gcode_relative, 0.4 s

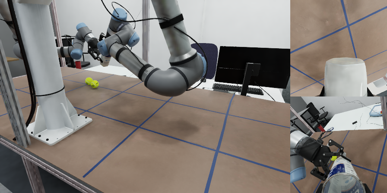R 437 -32 370, 43 63 -64, 45 -77 -46, 76. L 490 42 280, -1 -70 -71, 90 -31 29, 73. Camera -507 -817 520, 81 44 -38, 48 -88 1

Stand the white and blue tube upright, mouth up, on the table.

T1 G91 G1 X-0.6 Y-7.1 Z13.1 A0.0 B0.0 C0.0 S36.8
T2 G91 G1 X-0.9 Y11.6 Z21.2 A-0.3 B-0.2 C0.1 S87.5
